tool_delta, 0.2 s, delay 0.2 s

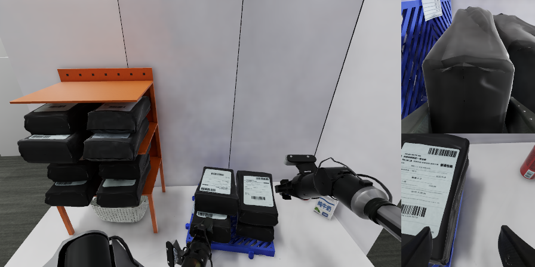R 278 447 488, -1 74 68, 100 0 1, 55. L 17 555 435, 31 14 94, 3 -99 13, 57. Camera 683, 0 45 89, 100 1 0

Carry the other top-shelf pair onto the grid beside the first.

R500500500500500500499 L491503499497496501460
